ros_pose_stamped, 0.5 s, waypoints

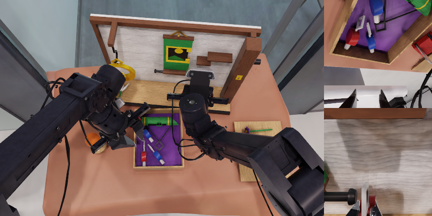R 493 -115 93, 92 -13 -36, -14 -99 -1, 14. L 300 60 142, -24 -44 -87, 53 -80 26, 21. Camera 126 -3 813, 37 0 -93, -3 -100 -1
right_pose: {position: {x: 0.4926, y: -0.1152, z: 0.0928}, orientation: {x: 0.822, y: -0.060, z: 0.565, w: 0.037}}
right_gripper: {position: 0.0136}
left_pose: {position: {x: 0.3002, y: 0.0595, z: 0.1415}, orientation: {x: 0.933, y: 0.250, z: -0.178, w: 0.188}}
left_gripper: {position: 0.0212}

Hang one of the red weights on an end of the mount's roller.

right_pose: {position: {x: 0.4926, y: -0.1152, z: 0.0948}, orientation: {x: 0.821, y: -0.063, z: 0.567, w: 0.040}}
right_gripper: {position: 0.0000}
left_pose: {position: {x: 0.2818, y: 0.1102, z: 0.1165}, orientation: {x: 0.987, y: 0.108, z: -0.100, w: 0.072}}
left_gripper: {position: 0.0217}
